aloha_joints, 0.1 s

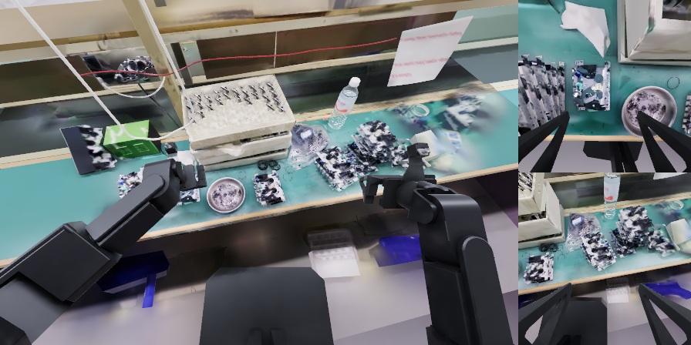R joints 14 13 -9 -122 -16 0 64, 445 -284 209, 70 0 -71, 0 -100 -1, 99. L joints 14 -33 -40 97 40 51 -66, 498 258 93, 31 5 -95, 23 -97 3, 99. Torso joints 12. Base. Camera 219 24 647, 50 1 -87, 0 -100 -1
[0.244, -0.571, -0.706, 1.698, 0.694, 0.886, -1.144, 0.99, 0.252, 0.229, -0.156, -2.126, -0.282, 0.004, 1.112, 0.99, 0.012, 0.000, 0.000, 0.000]

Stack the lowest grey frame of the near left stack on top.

[0.310, -0.571, -0.697, 1.601, 0.736, 0.830, -1.166, 1.00, 0.252, 0.229, -0.156, -2.126, -0.282, 0.004, 1.112, 0.99, 0.012, 0.000, 0.000, -0.001]
